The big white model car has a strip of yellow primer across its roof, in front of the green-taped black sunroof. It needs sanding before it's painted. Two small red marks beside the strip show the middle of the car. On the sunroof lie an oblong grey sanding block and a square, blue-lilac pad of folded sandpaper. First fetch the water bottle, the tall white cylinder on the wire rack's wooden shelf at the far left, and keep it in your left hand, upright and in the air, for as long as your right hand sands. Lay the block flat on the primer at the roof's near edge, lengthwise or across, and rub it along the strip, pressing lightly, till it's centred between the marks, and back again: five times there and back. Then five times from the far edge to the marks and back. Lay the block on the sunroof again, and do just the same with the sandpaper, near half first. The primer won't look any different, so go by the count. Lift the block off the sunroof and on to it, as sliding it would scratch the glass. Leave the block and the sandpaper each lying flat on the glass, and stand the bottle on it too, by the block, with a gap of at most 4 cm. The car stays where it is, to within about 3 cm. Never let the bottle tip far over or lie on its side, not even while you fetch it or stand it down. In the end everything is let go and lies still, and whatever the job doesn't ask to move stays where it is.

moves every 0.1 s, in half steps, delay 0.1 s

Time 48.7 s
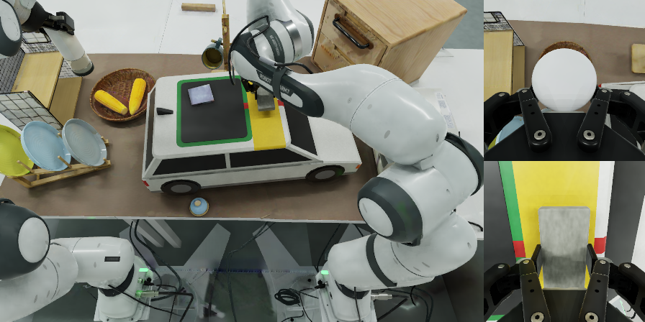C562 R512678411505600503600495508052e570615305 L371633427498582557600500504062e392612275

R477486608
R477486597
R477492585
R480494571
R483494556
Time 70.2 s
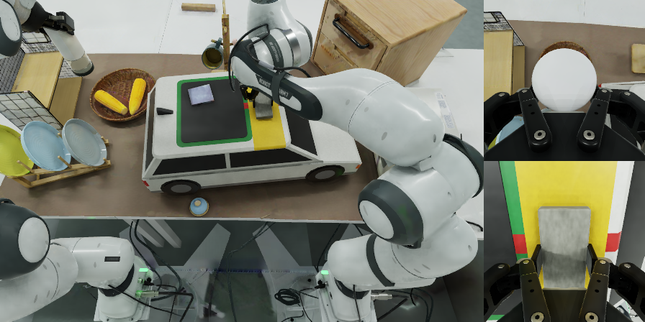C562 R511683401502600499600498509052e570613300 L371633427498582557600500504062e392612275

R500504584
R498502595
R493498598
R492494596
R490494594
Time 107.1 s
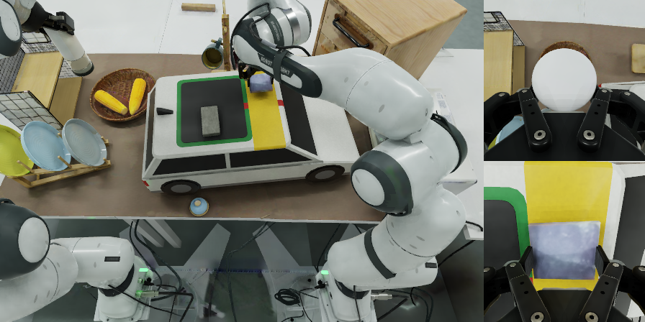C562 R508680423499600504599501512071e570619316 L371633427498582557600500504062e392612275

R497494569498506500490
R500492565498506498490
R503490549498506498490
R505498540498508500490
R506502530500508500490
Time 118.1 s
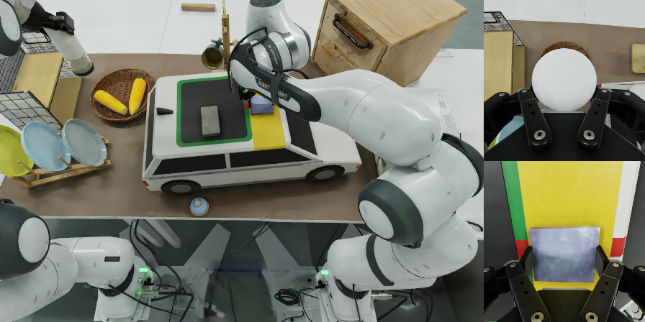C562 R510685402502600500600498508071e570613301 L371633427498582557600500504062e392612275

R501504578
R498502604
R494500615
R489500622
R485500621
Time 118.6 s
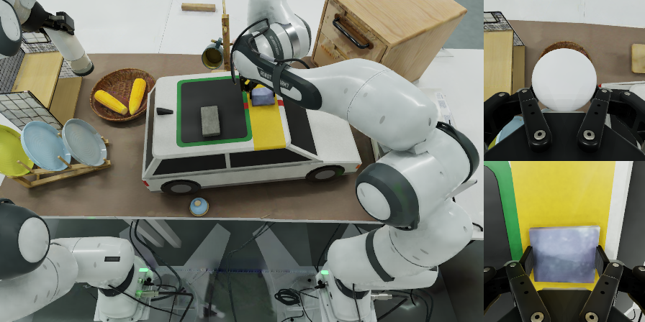C562 R511685416501600502600498510071e571617312 L371633427498582557600500504062e392612275

R481498617
R477498616
R477502616
R480504602
R486508542
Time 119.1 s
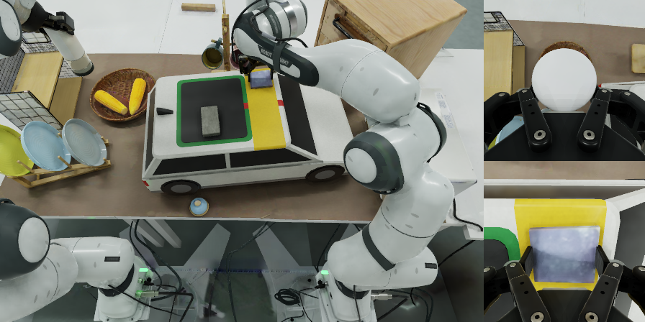C562 R509685432501600501599499510071e570624326 L371633427498582557600500504062e392612275

R492512490
R495508464
R498506435
R500506406
R505508391
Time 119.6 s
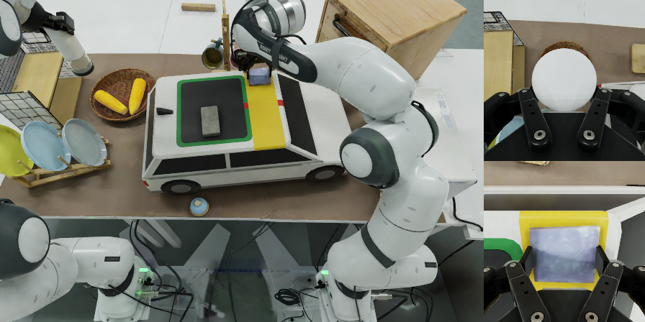C562 R508685427500600500599500510071e570623324 L371633427498582557600500504062e392612275

R513506382
R519506381
R522506386
R524508388
R526512389
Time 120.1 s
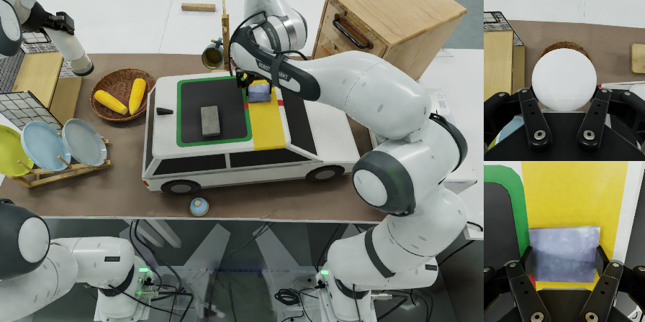C562 R509685409501600499600500509071e571615309 L371633427498582557600500504062e392612275

R525514405
R519512463
R513508519
R507508546
R501506578
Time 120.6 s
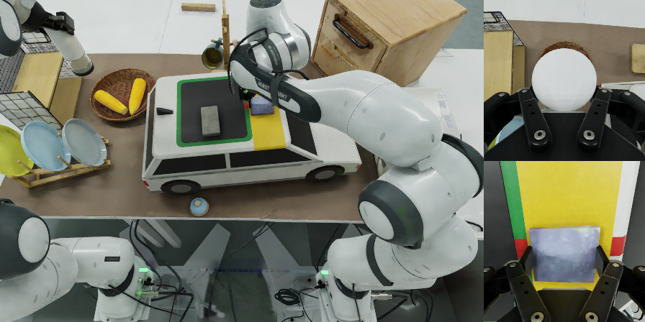C562 R510685402501600500600499508071e570613301 L371633427498582557600500504062e392612275

R498504604
R496504617
R489502622
R484502623
R481502619
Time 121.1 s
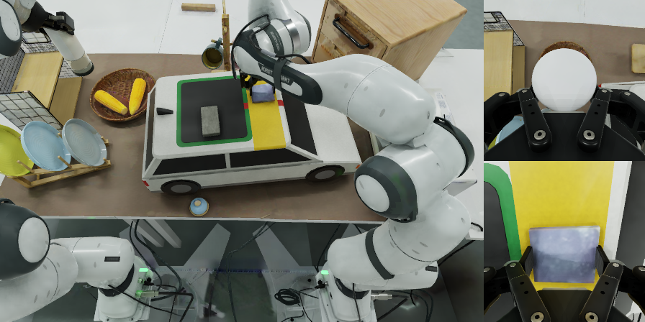C562 R511685420501600501599498510071e571618316 L371633427498582557600500504062e392612275

R479500620
R479500620
R480500604
R485508544
R492508490
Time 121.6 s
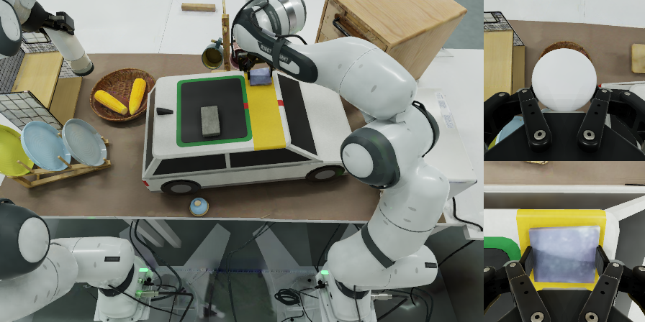C562 R509685434501600500599499510071e570625328 L371633427498582557600500504062e392612275

R495506462
R499506433
R502506405
R507504391
R515504383
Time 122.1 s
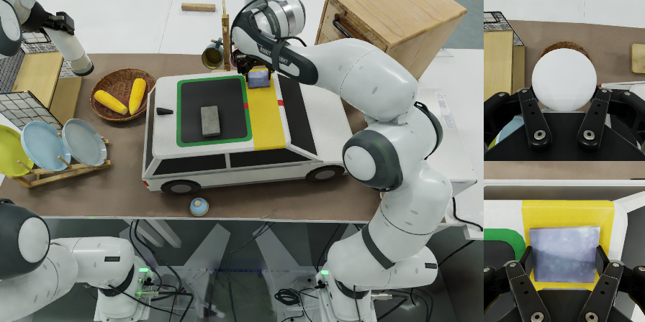C562 R508685424500600499599500510071e571621322 L371633427498582557600500504062e392612275

R521506384
R523510390
R525512391
R526510389
R523510403
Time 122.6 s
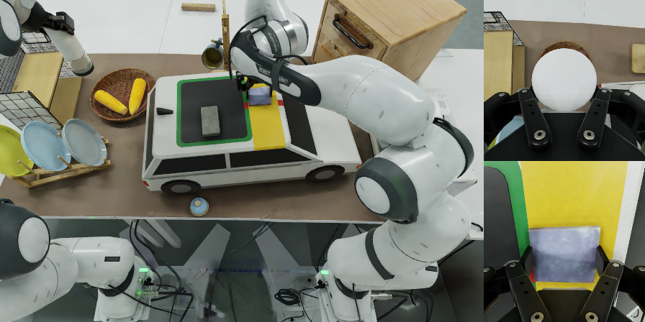C562 R509685406500600499600500509071e571615306 L371633427498582557600500504062e392612275

R520506461
R513502519
R507504548
R501504580
R496504605
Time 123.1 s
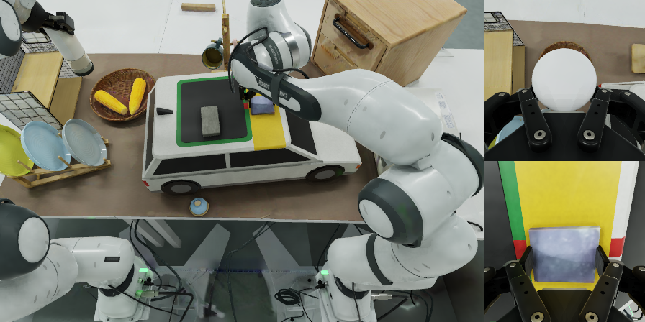C562 R511685405502600500600498509071e571614304 L371633427498582557600500504062e392612275

R494502617
R486502624
R482504623
R479502616
R477502616
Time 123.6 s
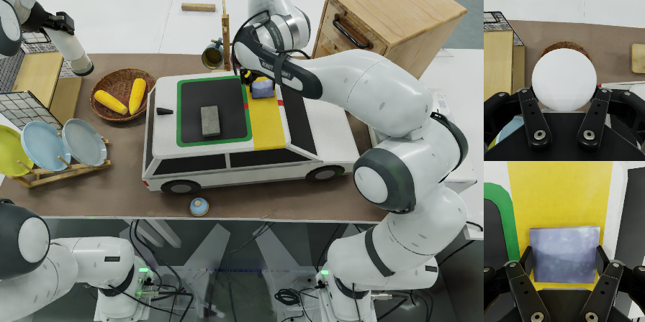C562 R511685423501600502599498510071e571620319 L371633427498582557600500504062e392612275

R479500618
R480504602
R485512546
R490512490
R497510465
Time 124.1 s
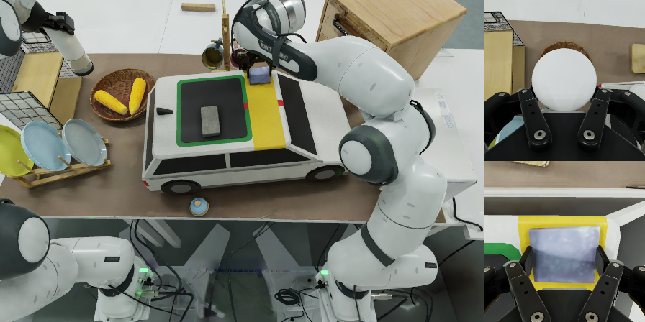C562 R509685433501600500599499510071e570626330 L371633427498582557600500504062e392612275

R498508435
R502508407
R505508389
R513506382
R519504381
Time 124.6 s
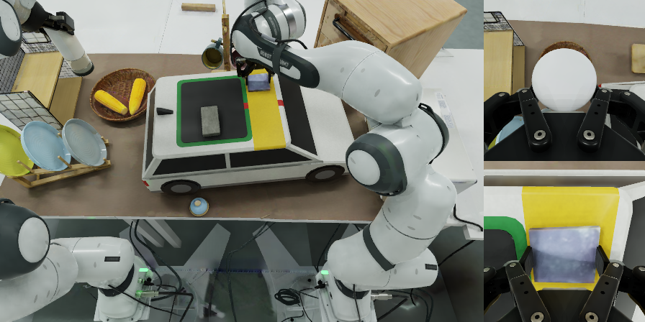C562 R508685420500600499600500510071e571620319 L371633427498582557600500504062e392612275

R522508386
R526506389
R526510389
R525512405
R519512465
